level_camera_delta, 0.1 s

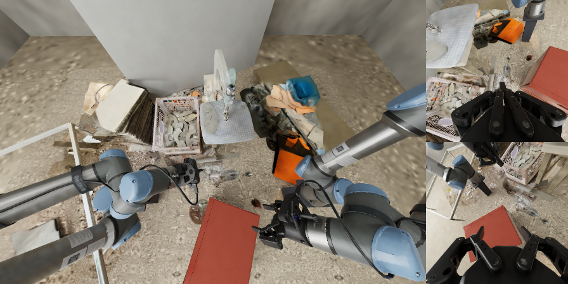R 171 541 -67, -54 84 8, 63 34 70, 88. L -59 605 113, 47 83 29, 26 19 -95, 1. Camera 553, 1 92 39, 100 -1 0

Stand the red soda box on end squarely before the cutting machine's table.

R506536428501493503500 L510536433504515499499
